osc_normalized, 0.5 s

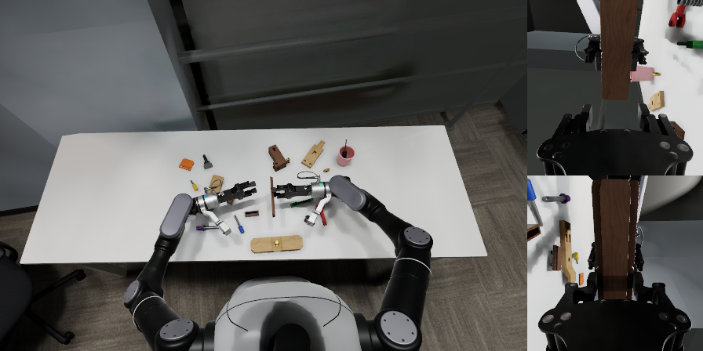R 467 -8 152, 0 100 -2, 2 2 100, 37. L 491 72 151, 27 -96 0, -5 -2 -100, 48. Camera 59 29 1159, 43 0 -90, -5 -100 -2

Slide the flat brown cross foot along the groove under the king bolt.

[0.001, 0.021, -0.012, 0.021, 0.001, -0.005, 1.00, 0.046, -0.071, 0.008, 0.011, -0.058, -0.010, -0.48]
